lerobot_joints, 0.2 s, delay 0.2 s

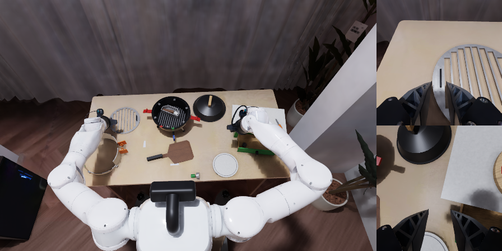R joints -4 -21 -9 -94 124 49 -26, 482 -299 140, 34 21 -92, 9 -98 -19, 33. L joints 31 -37 -14 -58 -88 31 10, 616 417 57, 63 4 -77, 7 -100 0, 20. Camera -100 -43 1224, 50 -1 -87, -3 -100 -1
{"right_j1.pos": -3.8, "right_j2.pos": -20.8, "right_j3.pos": -8.9, "right_j4.pos": -94.3, "right_j5.pos": 123.5, "right_j6.pos": 49.1, "right_j7.pos": -26.2, "right_grip.pos": 39, "left_j1.pos": 31.0, "left_j2.pos": -37.4, "left_j3.pos": -13.7, "left_j4.pos": -58.3, "left_j5.pos": -88.1, "left_j6.pos": 31.0, "left_j7.pos": 9.7, "left_grip.pos": 23}

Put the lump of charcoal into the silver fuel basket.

{"right_j1.pos": -7.2, "right_j2.pos": -19.0, "right_j3.pos": -12.3, "right_j4.pos": -88.2, "right_j5.pos": 130.9, "right_j6.pos": 47.6, "right_j7.pos": -33.2, "right_grip.pos": 40, "left_j1.pos": 31.0, "left_j2.pos": -37.4, "left_j3.pos": -13.7, "left_j4.pos": -58.3, "left_j5.pos": -88.1, "left_j6.pos": 31.0, "left_j7.pos": 9.7, "left_grip.pos": 23}
